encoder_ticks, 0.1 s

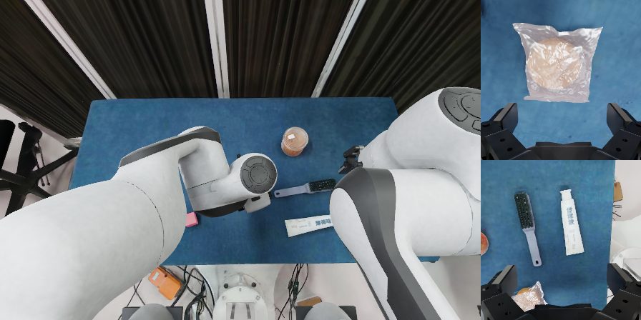R joints 1 -40 1 -153 1 112 45, 329 -239 307, -2 0 -100, -100 0 2, 85. L joints -14 8 -17 -144 44 156 43, 429 0 107, 29 12 -95, -36 93 1, 85. Camera 198 -4 857, 35 0 -94, -1 -100 0
2056,1590,2057,302,2060,3326,2565,85,1888,2136,1859,413,2549,3825,2542,85

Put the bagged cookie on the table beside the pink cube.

2056,1590,2057,302,2060,3326,2565,85,1877,2180,1874,435,2603,3839,2507,85
